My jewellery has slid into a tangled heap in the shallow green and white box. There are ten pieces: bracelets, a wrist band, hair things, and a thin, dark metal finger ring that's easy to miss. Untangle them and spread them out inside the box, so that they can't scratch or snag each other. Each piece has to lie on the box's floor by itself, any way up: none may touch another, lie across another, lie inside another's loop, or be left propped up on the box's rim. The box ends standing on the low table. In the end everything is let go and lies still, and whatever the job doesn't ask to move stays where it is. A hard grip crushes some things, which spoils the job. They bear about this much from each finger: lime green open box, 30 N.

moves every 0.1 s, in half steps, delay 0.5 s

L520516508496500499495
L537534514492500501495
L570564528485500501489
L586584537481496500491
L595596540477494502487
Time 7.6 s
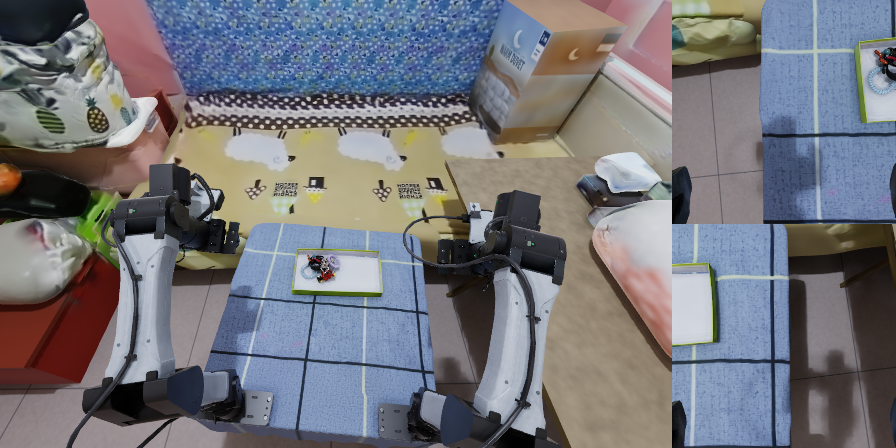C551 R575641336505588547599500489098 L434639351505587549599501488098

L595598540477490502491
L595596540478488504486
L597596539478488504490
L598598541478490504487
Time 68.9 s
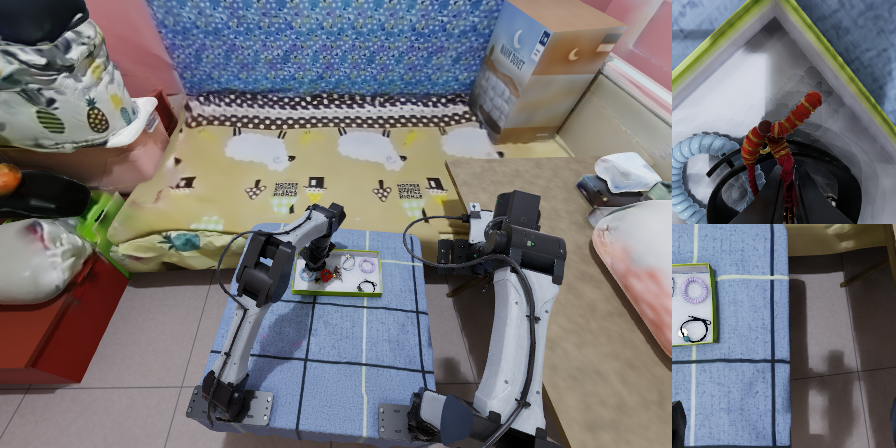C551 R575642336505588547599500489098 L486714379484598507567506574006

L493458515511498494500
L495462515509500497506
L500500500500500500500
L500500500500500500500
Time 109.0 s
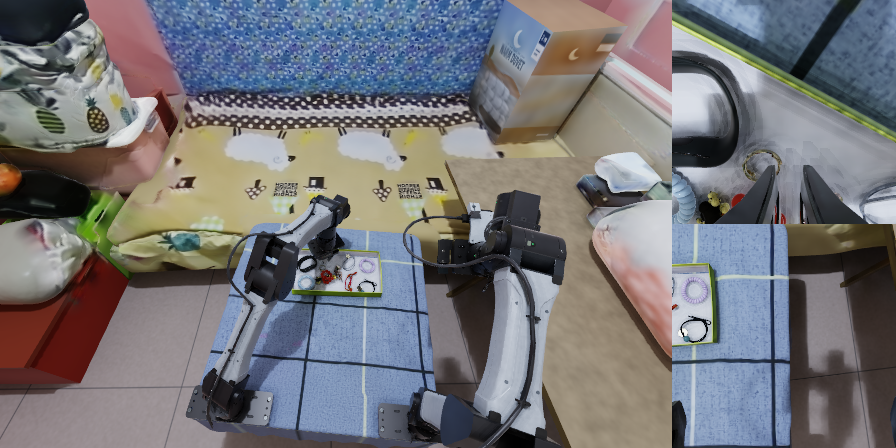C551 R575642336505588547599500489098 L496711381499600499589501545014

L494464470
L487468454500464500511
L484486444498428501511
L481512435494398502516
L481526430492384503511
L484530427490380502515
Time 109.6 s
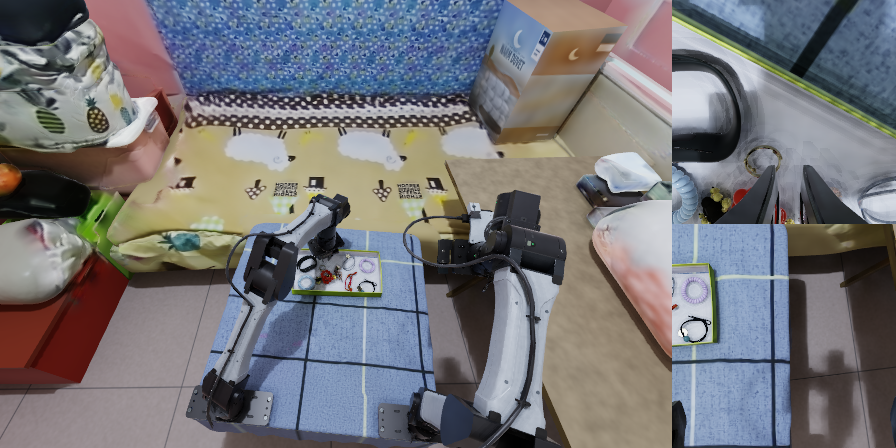C551 R575642336505588547599500489098 L496709381500600500589501545014

L489524429492380501510
L496520448494414500505
L502520465494446500500
L504522477494474500500
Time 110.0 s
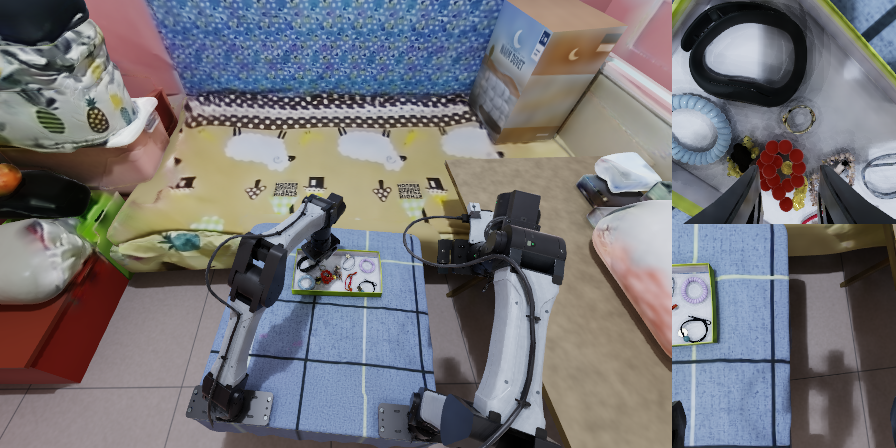C551 R575642336505588547599500489098 L492703374500600502571499571032

L504524477492486503500
L505524479492494503500
L505522479492496501500
L505520483494498500500
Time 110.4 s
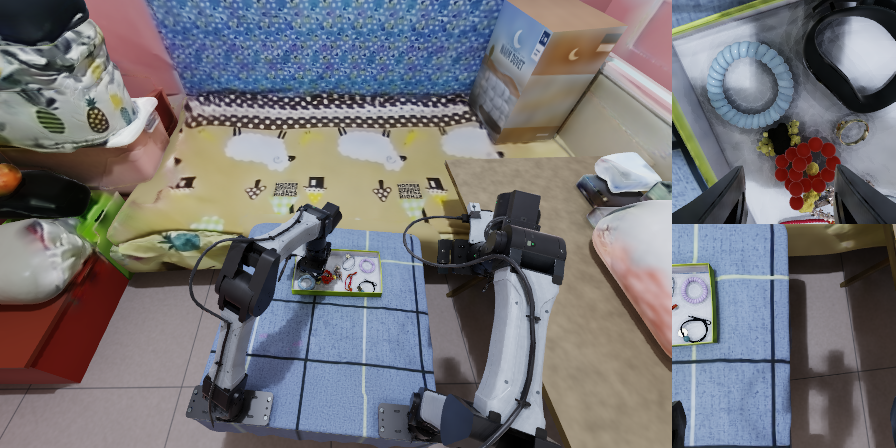C551 R575642336505588547599500489098 L490704366499600502527499596044

L500516489
L502510493
L501506497
L502506499
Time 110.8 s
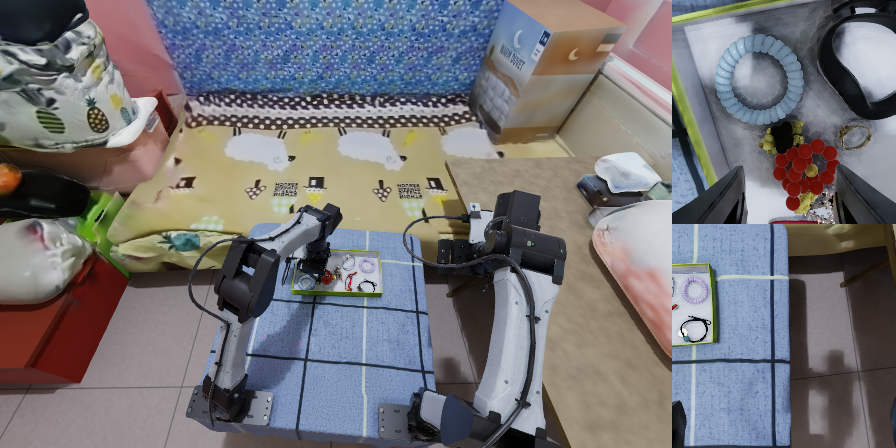C551 R575642336505588547599500489098 L490704364498600501519499598044

L500504500
L500504500
L500504500
L500504500
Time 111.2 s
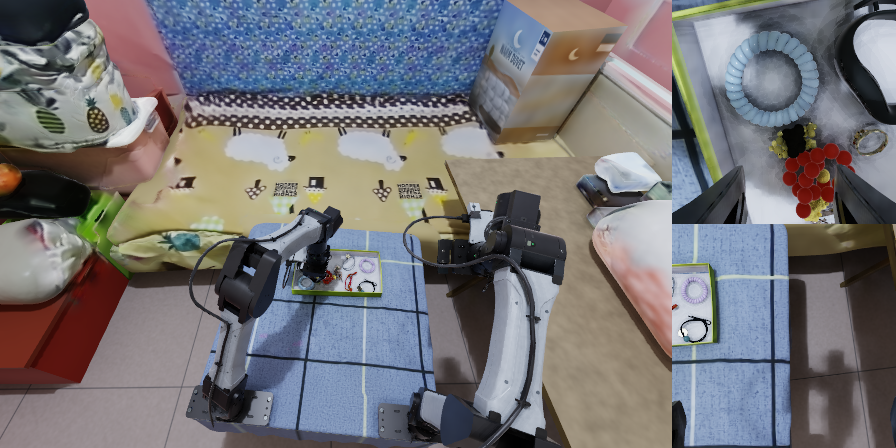C551 R575642336505588547599500489098 L490706363498600499518501598044

L498504501
L500504500
L500504500
L500504500
L500504500
L500504500
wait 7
L497512503498498488500
L491524505497494474500
L486532497492492467500
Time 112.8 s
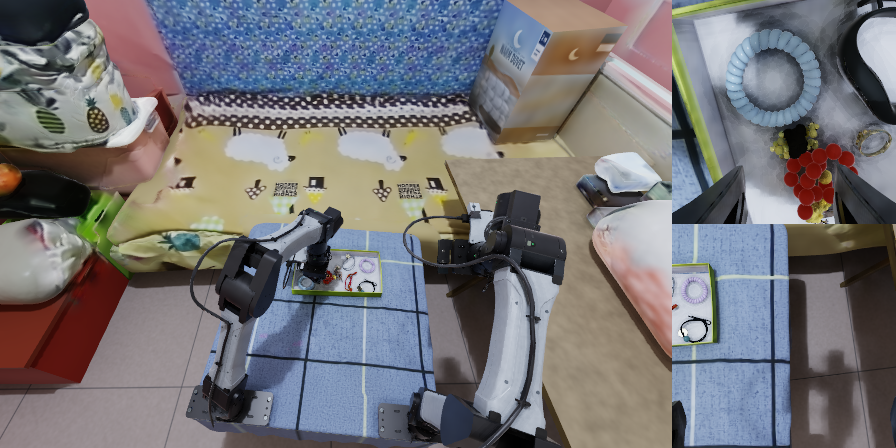C551 R575642336505588547599500489098 L491706363498600499518501598044

L477524496490490465500
L487500498495494474500
L497484499498498484500
L503476501502500489500
L499476504504500492500
L496476506504500494500
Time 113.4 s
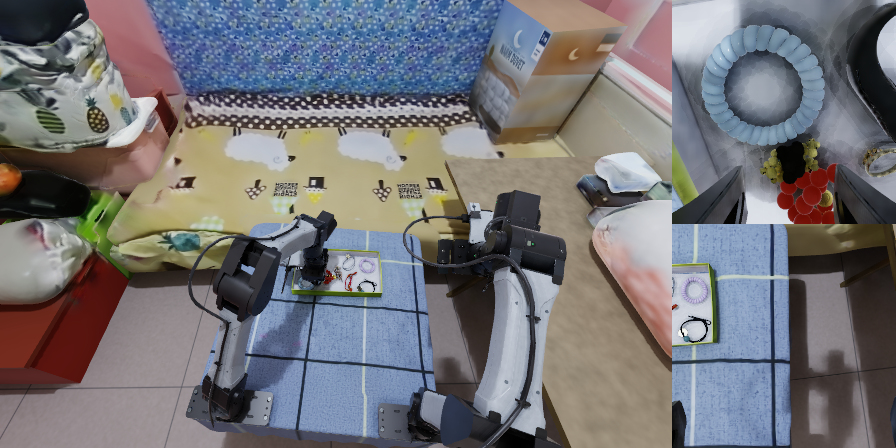C551 R575642336505588547599500489098 L490713363509600497515501599044

L494476506505500496500
L494478506505498496500
L494480506506498498500
L496488501
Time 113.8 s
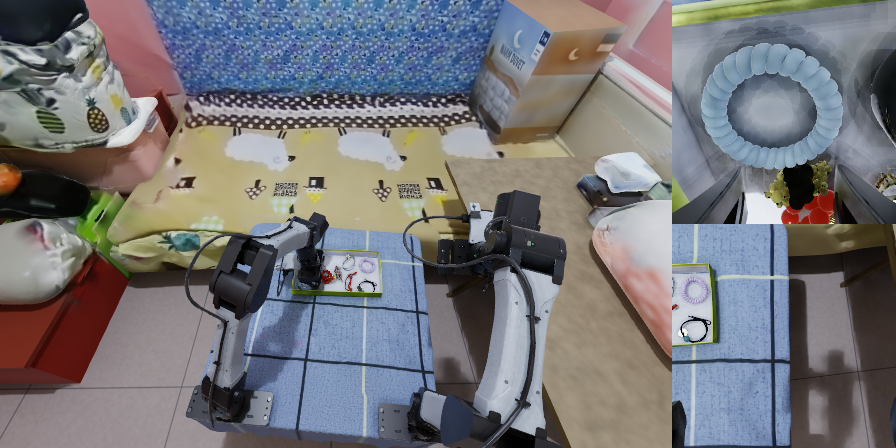C551 R575642336505588547599500489098 L490715362516598494514504599044

L497496499
hold
hold
hold
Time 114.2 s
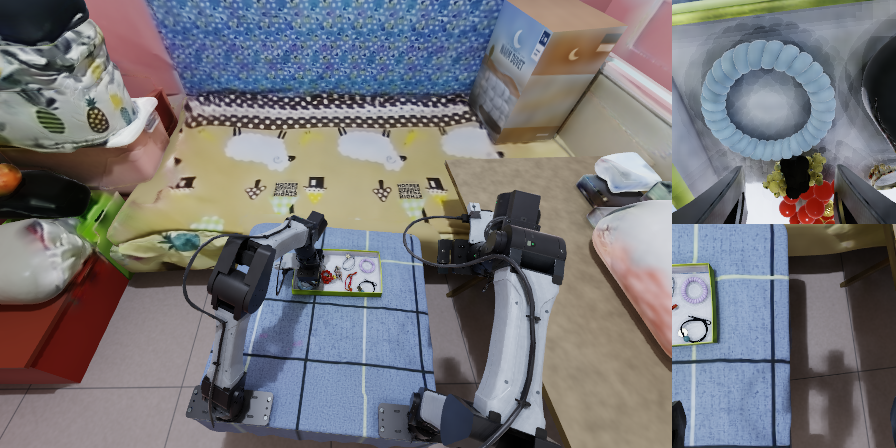C551 R575642336505588547599500489098 L490713363518598495514502599044

hold
L503510501
L504518501
L506524498
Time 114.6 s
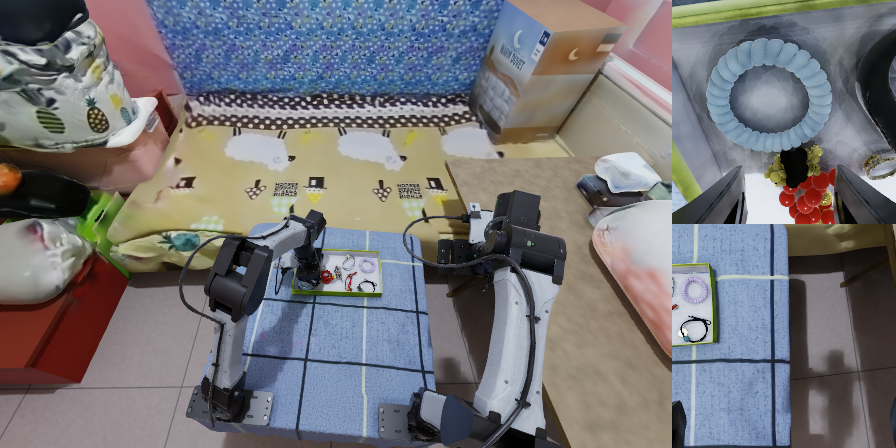C551 R575642336505588547599500489098 L490712363518598496514502599044

L507530495
L504526494
L504522492
L503522490
L504520492
L504520492
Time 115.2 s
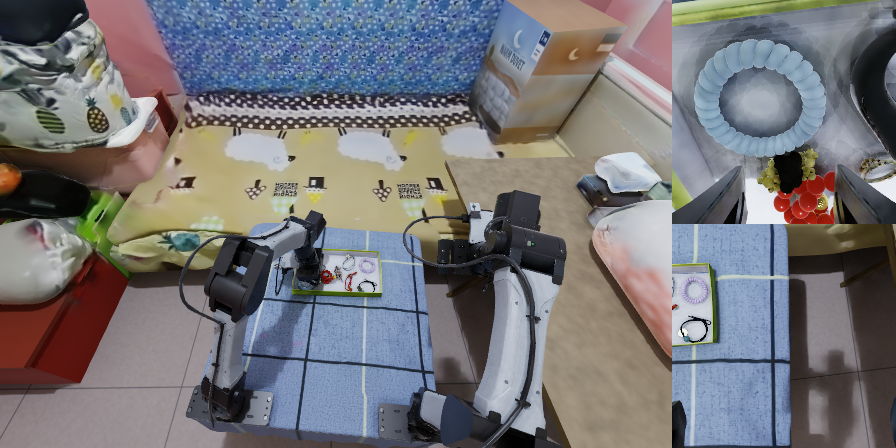C551 R575642336505588547599500489098 L490713364519598498514499599044

L504518494
L502518495
L502518495
L502516495
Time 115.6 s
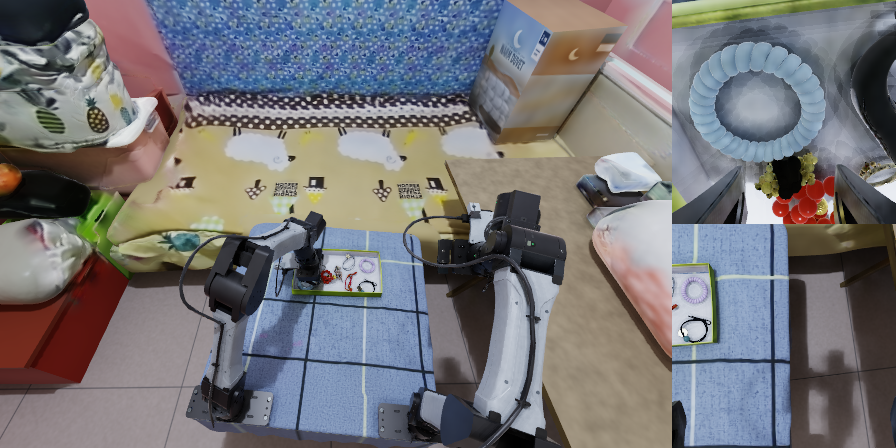C551 R575642336505588547599500489098 L490714364520598498514499599044

L503508497
L504502499
hold
hold
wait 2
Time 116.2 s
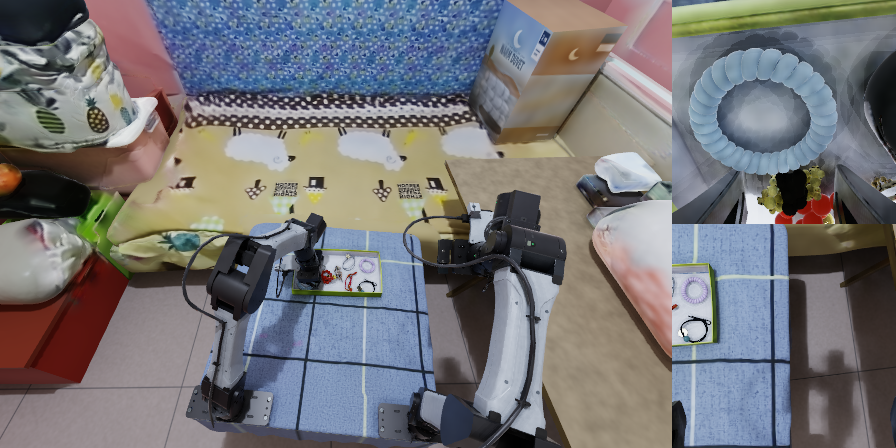C551 R575642336505588547599500489098 L490716363519598496513501599044

L504500501
L507498502
L507498502
L505498502
L505498502502502499495
L505498502500502500495
L504498501500502500492
L504498505501500497492
L503498503501500497492
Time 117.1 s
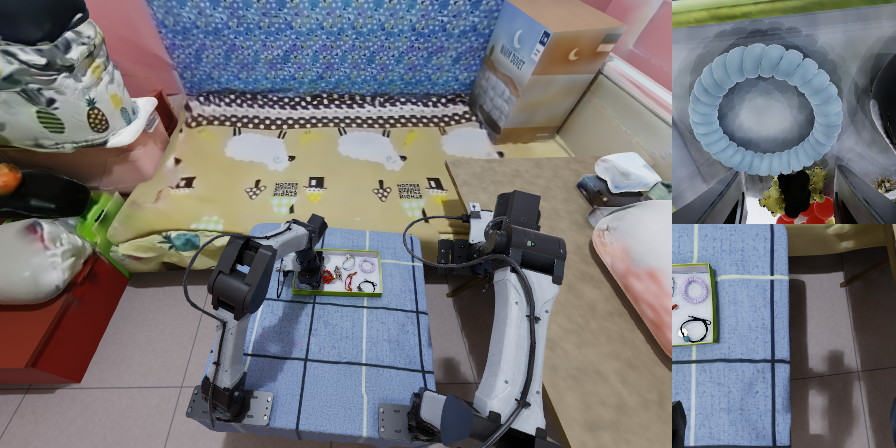C551 R575642336505588547599500489098 L490716363518598496513501599044

L501498502499500498492
L500498500499500498492
L501498502499500498492
L501498502499500498495
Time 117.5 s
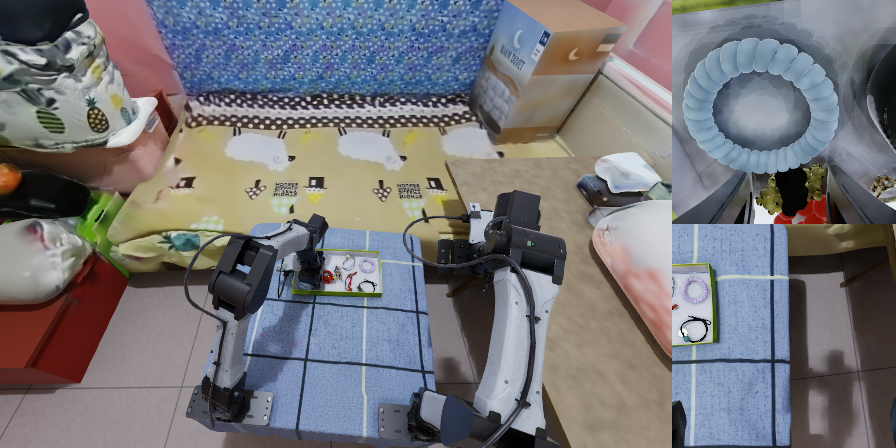C551 R575642336505588547599500489098 L491716363518598497513501599035

L501498502501500497495
L499492503502500499506
L494486502
L492480503
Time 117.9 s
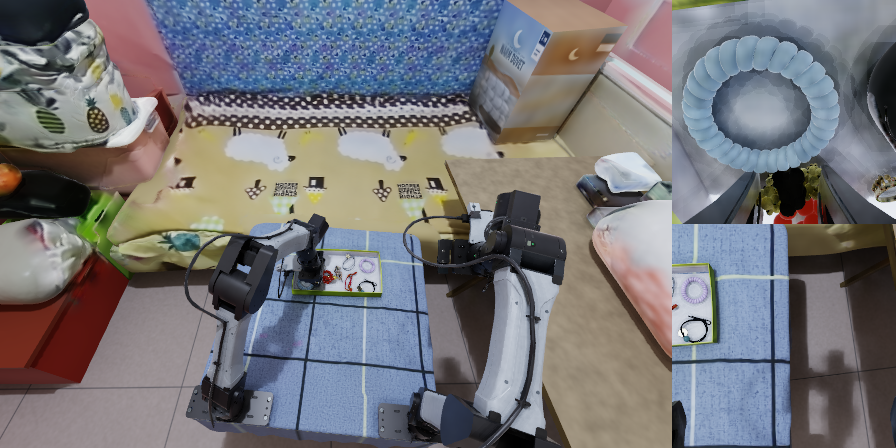C551 R575642336505588547599500489098 L491716363518598497513501599030

L492476507
L494478506
L496480508
L496482506
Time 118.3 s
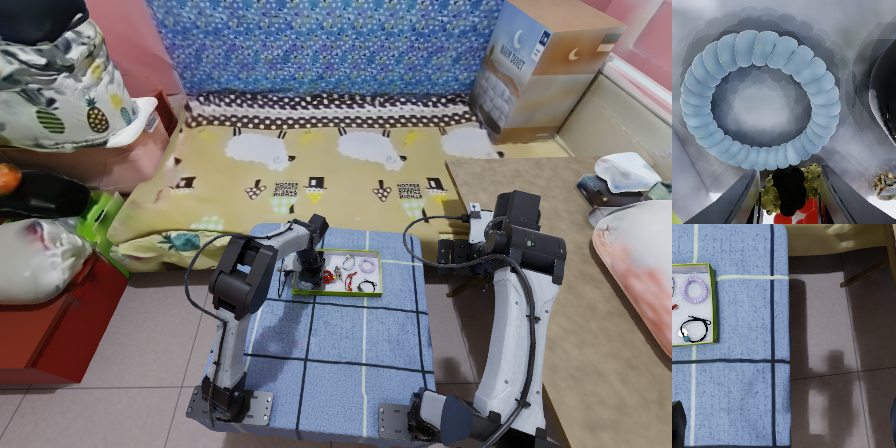C551 R575642336505588547599500489098 L491716363519598496513501599030

L496482508
L496482508
L496482508
L496484506
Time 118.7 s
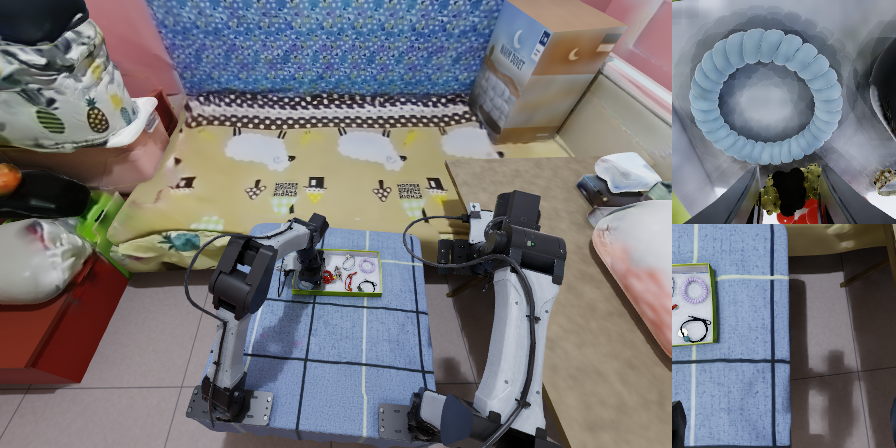C551 R575642336505588547599500489098 L491715363518598495513502599030

L496484506
L498484505
L498486505
L498488507
L498492505
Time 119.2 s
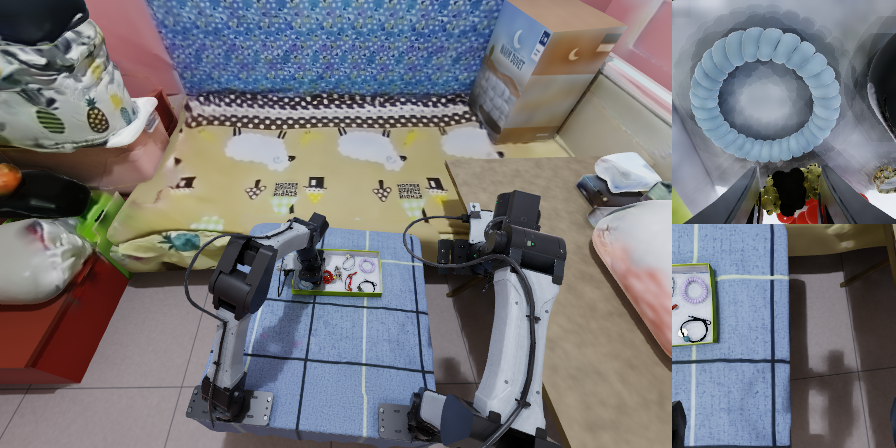C551 R575642336505588547599500489098 L491715363518598495514502599030

L497498503
hold
hold
hold
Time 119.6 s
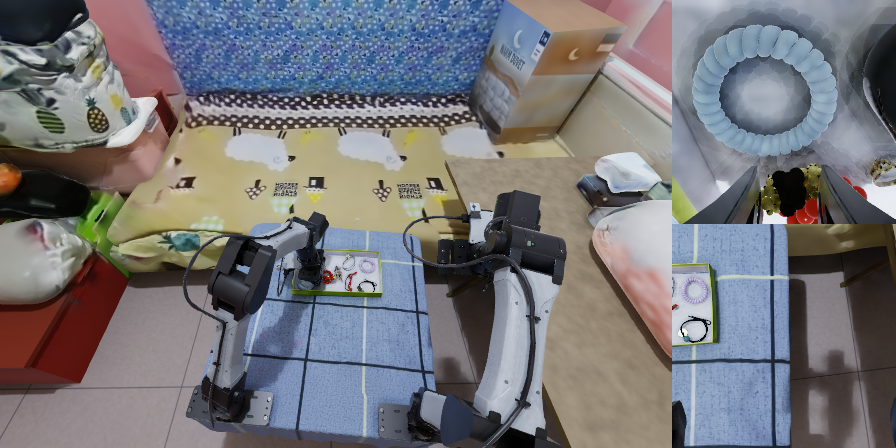C551 R575642336505588547599500489098 L491714363519598496514501599030

L500480500
L499462498
L506460500502520499500
L515470501503542497500
L523490498501566497500
L531506491500582500500
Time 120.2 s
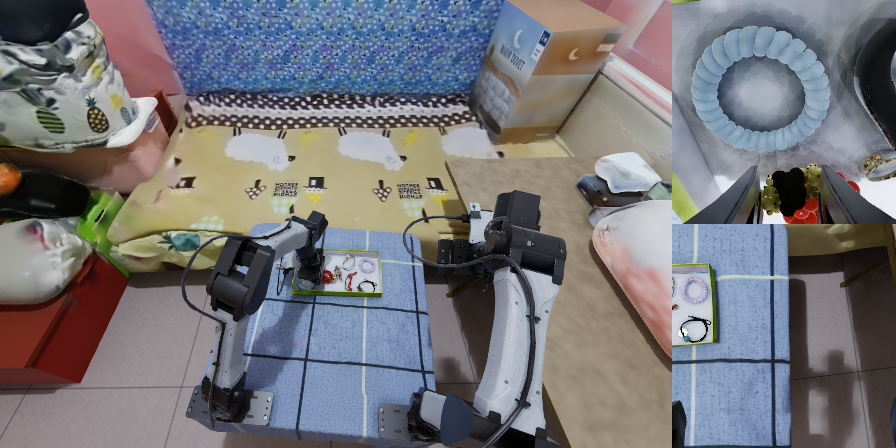C551 R575642336505588547599500489098 L491713363519598496514501599030

L534524488498590501500
L539542479494596502500
L538544476493598505500
L537542480495600504500
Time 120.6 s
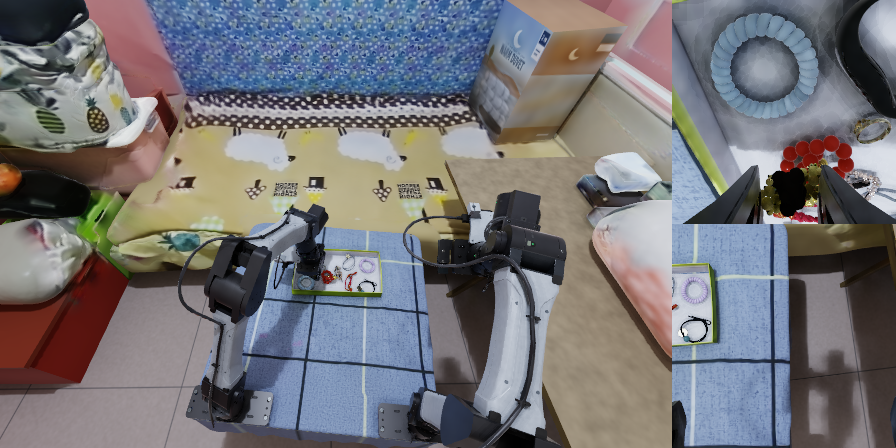C551 R575642336505588547599500489098 L491705364518598495524500597030

L538538482496600501500
L536540483497600503500
L532542482497600503500
L532544482498600505500
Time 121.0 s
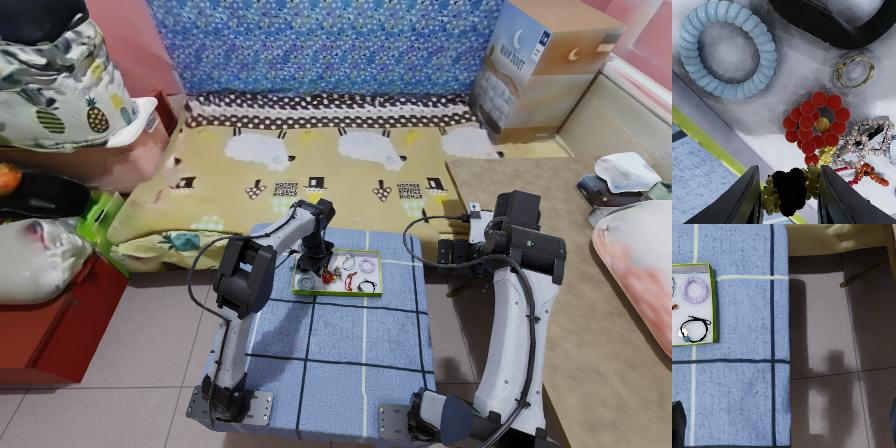C551 R575642336505588547599500489098 L494703364516598489561499579030

L525550482496584506500
L520556484496570506500
L512566485495544508500
L505570485493526509500
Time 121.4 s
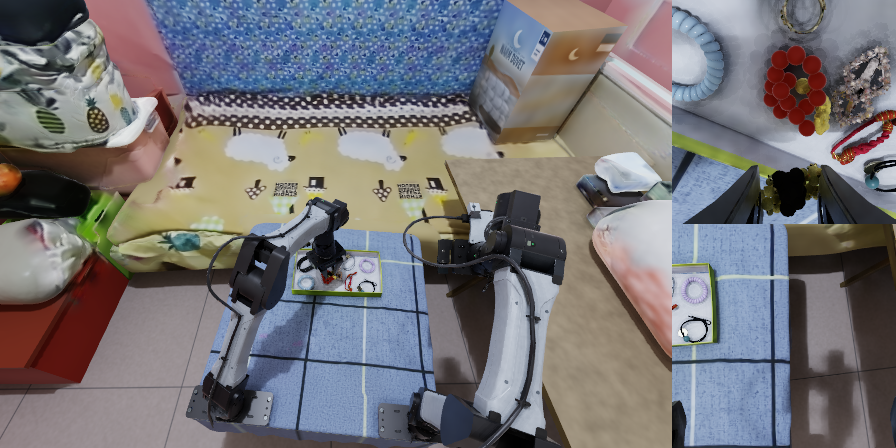C551 R575642336505588547599500489098 L500702363511598483591498542030

L502562487493514509500
L500556483493510509500
L500552481491508510500
L496552478489506510500
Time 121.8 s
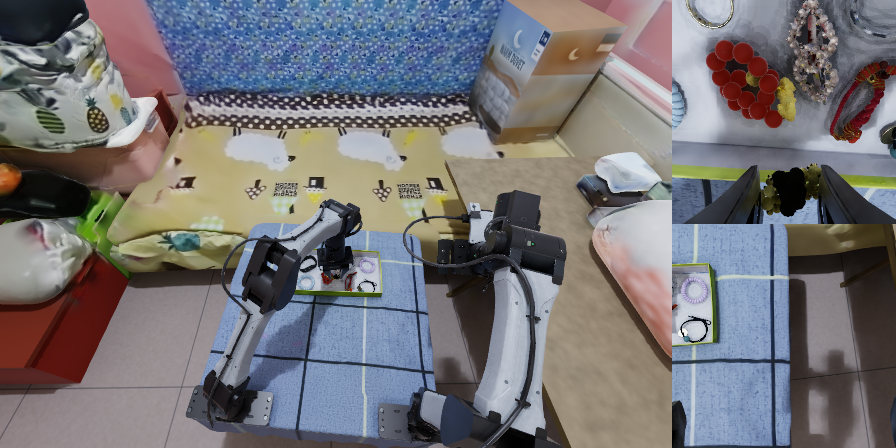C551 R575642336505588547599500489098 L504704362504598482600497505030

L498552477489504510500
L498552477489504510500
L496546478491504510500
L497530486494502506500
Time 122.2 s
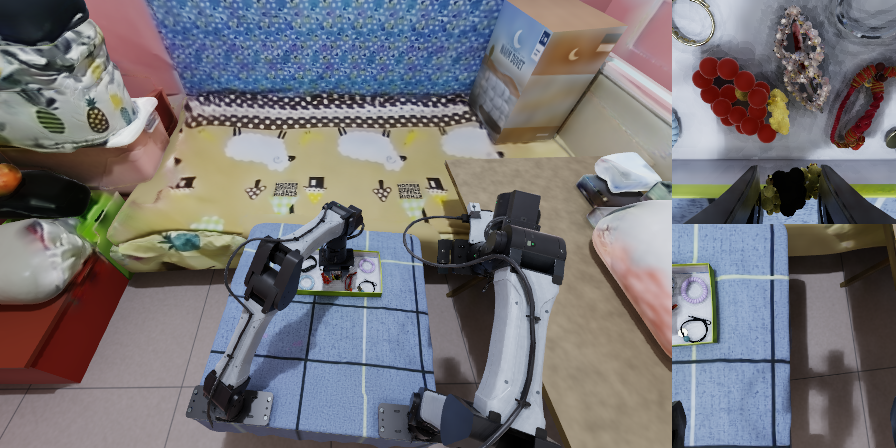C551 R575642336505588547599500489098 L505706363503598483600496498030

L499510496
hold
hold
hold
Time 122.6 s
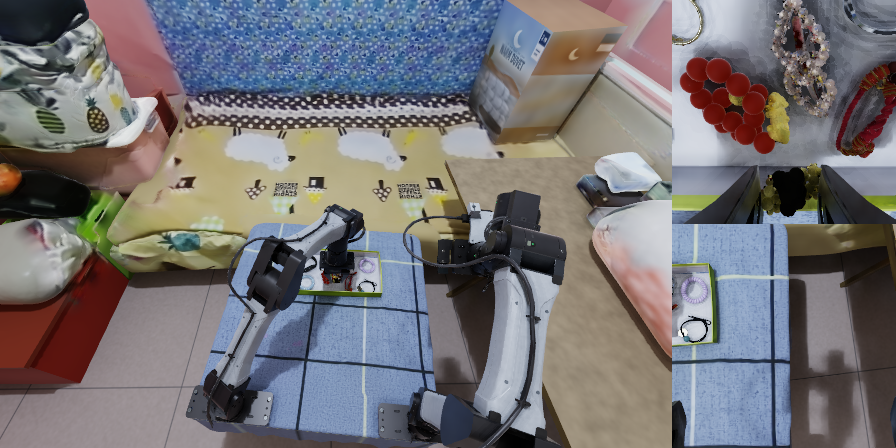C551 R575642336505588547599500489098 L505710361500598480600499496029

L501506497512500498500
L504514494525500497500
L499504485519500500500
L497496486511498502500
L496496489
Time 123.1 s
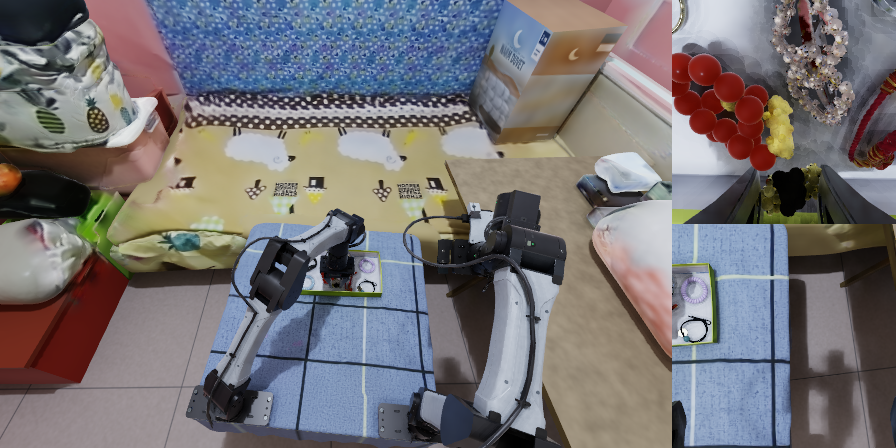C551 R575642336505588547599500489098 L504713360498598478600501495029

L498496488
L498496488
L498496488
L498496488
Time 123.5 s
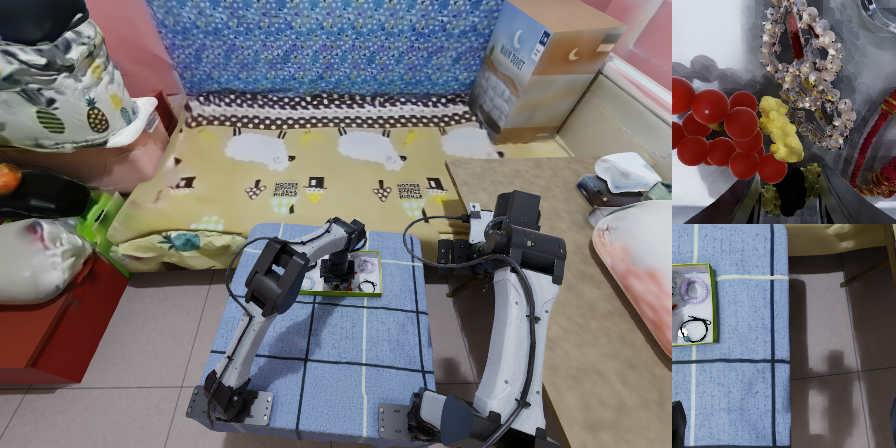C551 R575642336505588547599500489098 L505716361499599488600500494029

L498496488
L498496488
L498496488
L498496488498498501514
L498496488498498501509
L500494489
L505496490
L503494490
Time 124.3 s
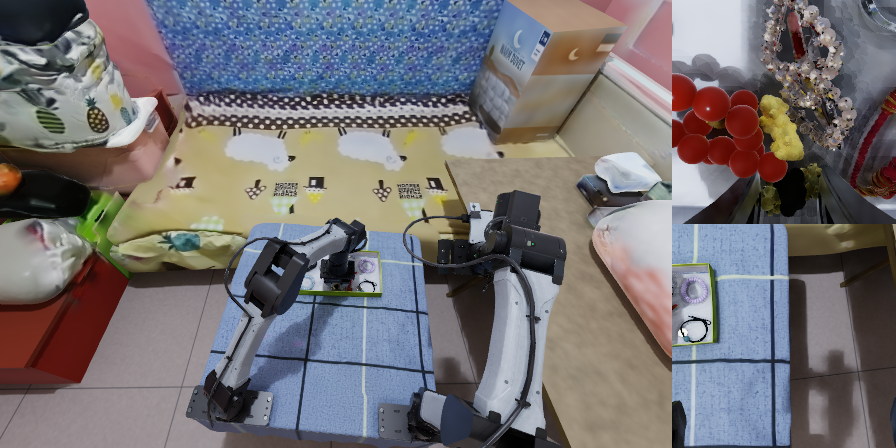C551 R575642336505588547599500489098 L505716361499599489600500494029

L503496490
L503496490
L503468490
L502442489
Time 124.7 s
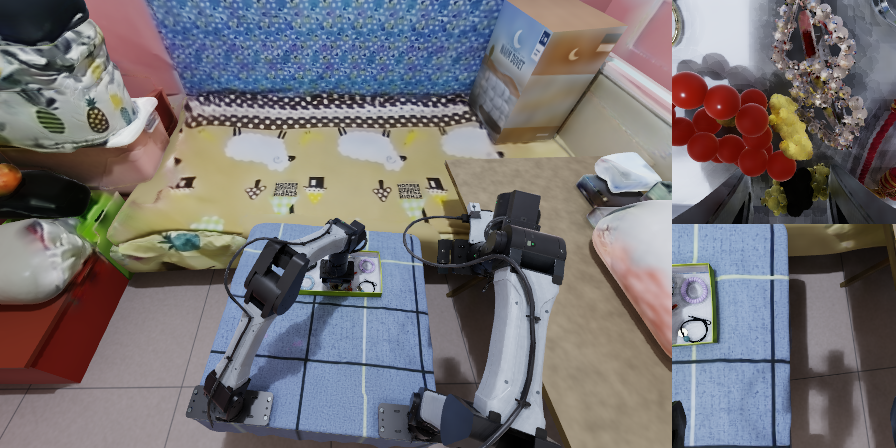C551 R575642336505588547599500489098 L504716361497599490600502494039

L504412499503498497500
L516386522516498490500
L522358556544498486522
L520340574567500484522
L515344576570500487521
L505360566564498494510
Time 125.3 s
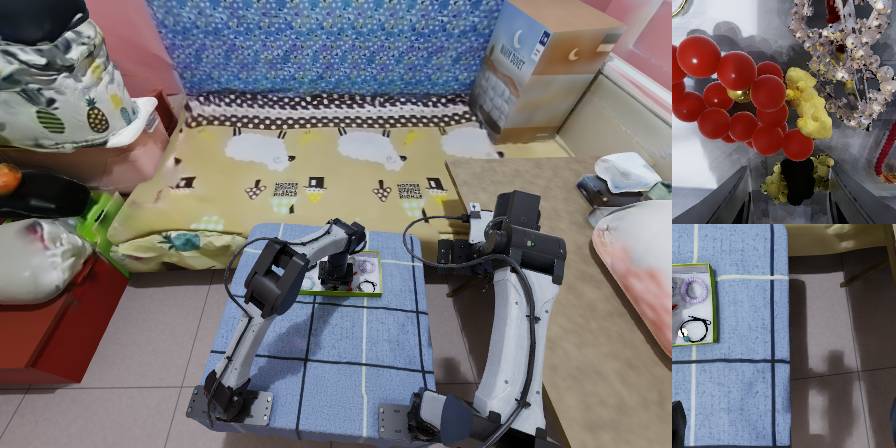C551 R575642336505588547599500489098 L502715358494599485600506494039

L494408543542496498505
L493440528525496499500
L495456517516496498500
L498458511514496497500
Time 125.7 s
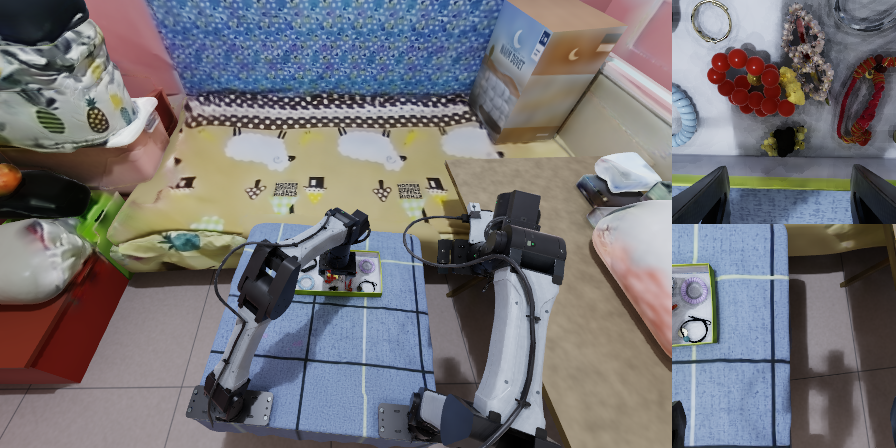C551 R575642336505588547599500489098 L505700363498600502600502494063

L499458509511498496500
L499458509511498494500
L501460508511498494500
L501468508509498495500
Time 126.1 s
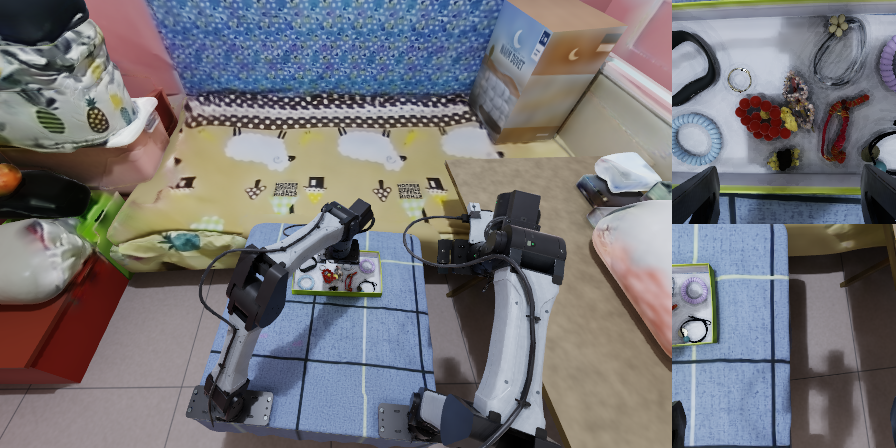C551 R575642336505588547599500489098 L505691369498598519600503494070

L502482506
L502494506
L503498503
L503498503
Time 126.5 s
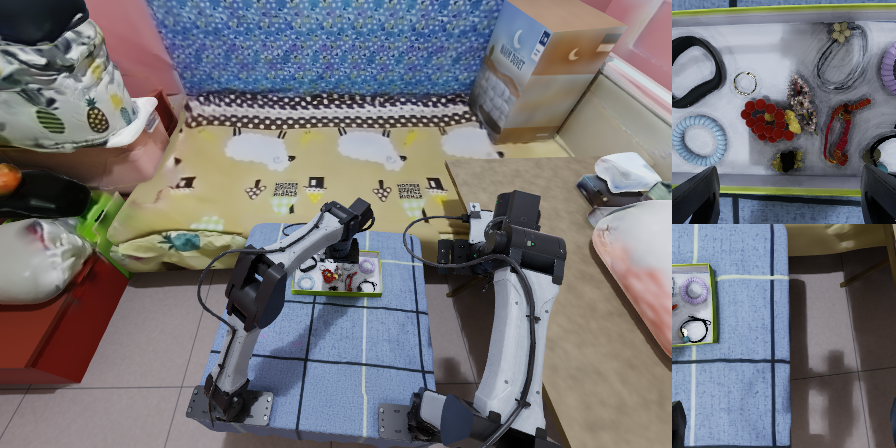C551 R575642336505588547599500489098 L505689369498598522600503494070

L503498503
hold
hold
L500504500
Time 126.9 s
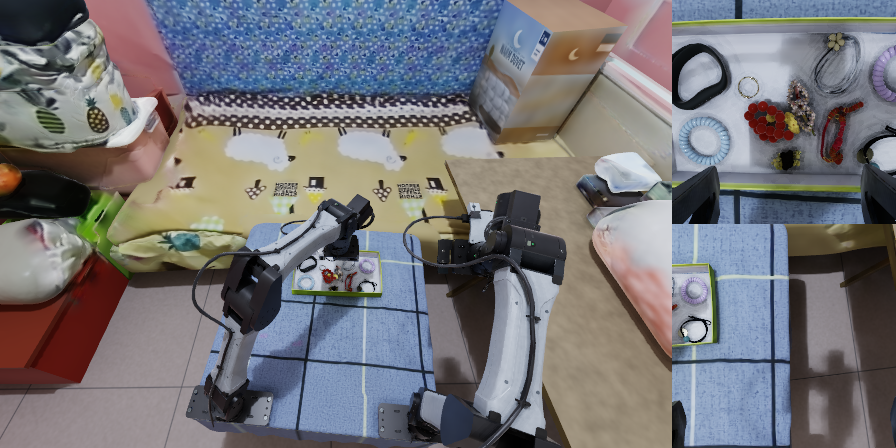C551 R575642336505588547599500489098 L504686370499597524600502495070

L499504498
L499504498
L500504500
L500504500
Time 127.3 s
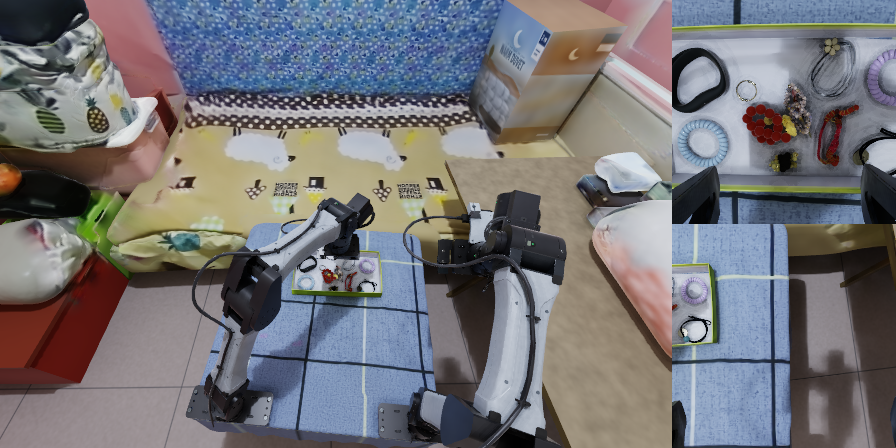C551 R575642336505588547599500489098 L505685370500597525600501495070

L499504498
L500504500
L500504500
L500504500
L500504500
L494520500492536503500
L489536500486570503500
L485552493479598507495
L472566487475612513495
L476570487477620513493
L480580486476626515495
L481588483475626520494
L479590482476626521500
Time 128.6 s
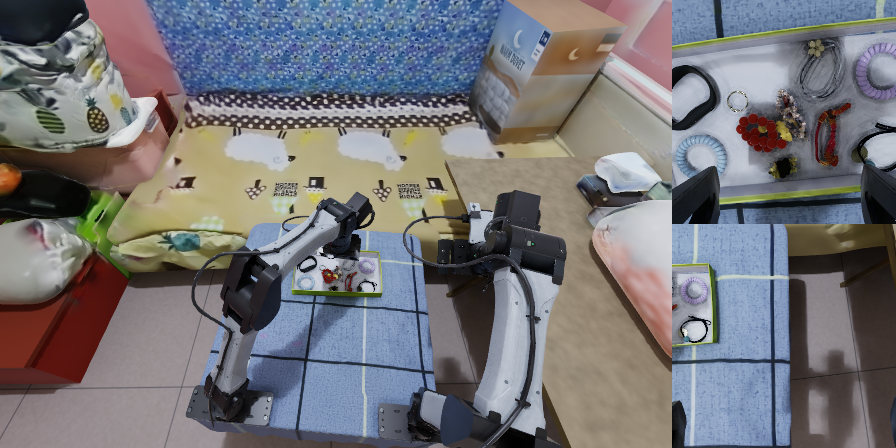C551 R575642336505588547599500489098 L506686372505597524598501478069

L480578486482624519495
L480566492485622518500
L485546495490588512500
L486534497492554507500
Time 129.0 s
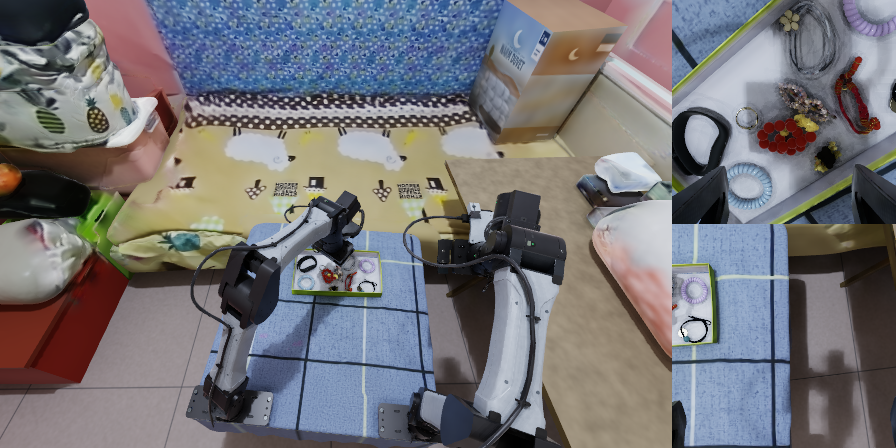C551 R575642336505588547599500489098 L503692373508599513572503430060

L489522498493528505500
L488520496493514505500
L488520496492506503500
L490520497492504503500
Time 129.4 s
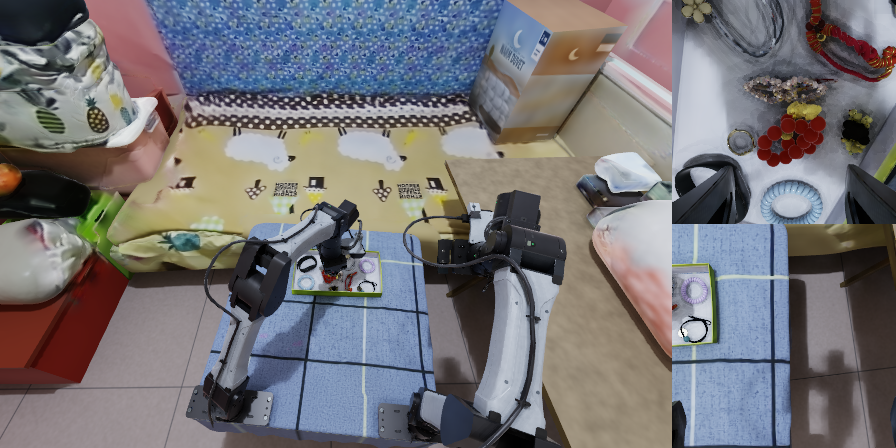C551 R575642336505588547599500489098 L503702371502600502521502402055

L490520497492502503500
L492514496
L497506499
hold
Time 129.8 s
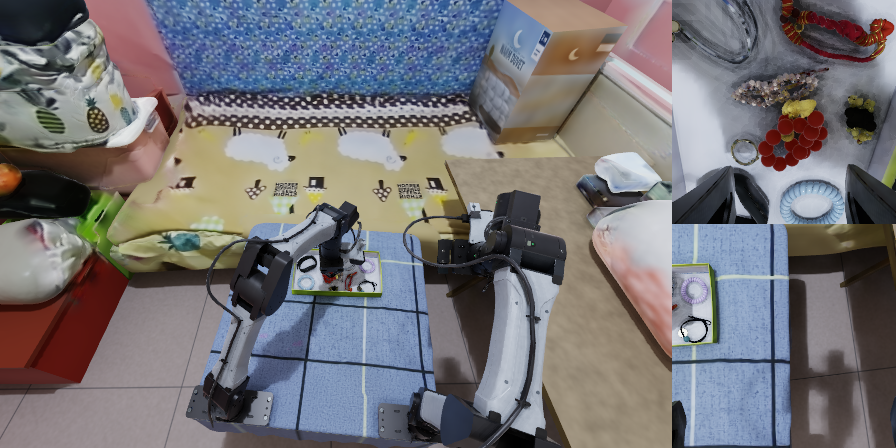C551 R575642336505588547599500489098 L503703371501600502505502400055

hold
hold
hold
L500510500499512498500
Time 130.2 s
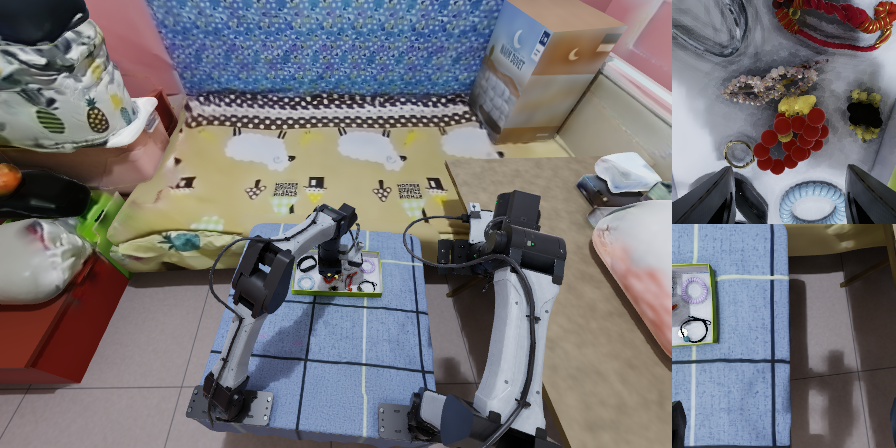C551 R575642336505588547599500489098 L501706371499600499503499400055

L494522502500526500500
L489530500498536501500
L485540495497542503500
L485536488495532504500
L489528487495520504500
L493520488497510503500
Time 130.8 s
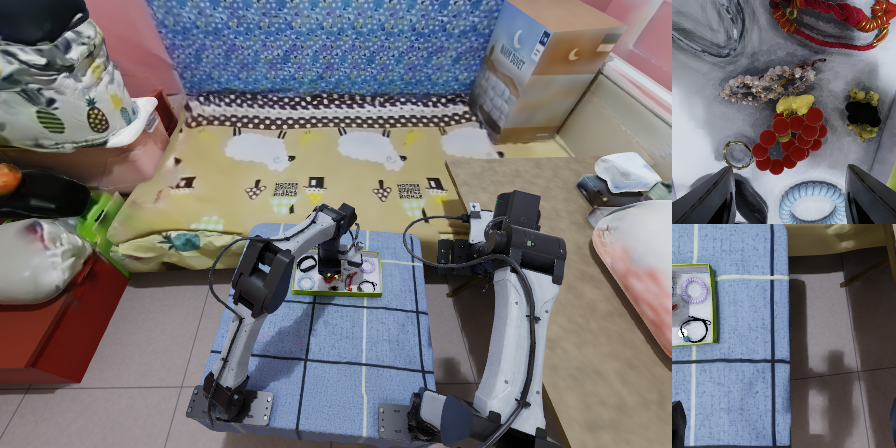C551 R575642336505588547599500489098 L501706371499600499501499400055

L494518489496506501500
L493518488
L493516488
L495512491
